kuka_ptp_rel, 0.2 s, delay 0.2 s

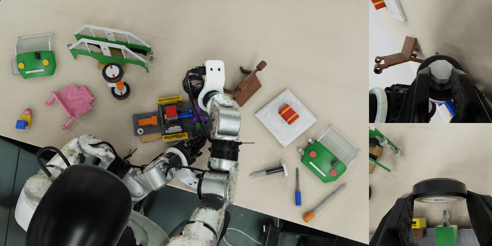R joints -64 -14 6 35 29 61 20, 420 -11 65, 51 60 -62, 48 -80 -37, 52. L joints -56 12 -94 -7 70 68 -49, 288 -81 36, 79 -37 -49, -27 51 -82, 20. Camera 55 -128 928, 28 11 -95, 36 -93 0

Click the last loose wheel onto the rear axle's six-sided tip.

R: PTP_REL {A1 0.75, A2 0.25, A3 0.72, A4 0.73, A5 -0.63, A6 -1.90, A7 0.47}
R: GRIP(10.5)
L: GRIP(0.0)
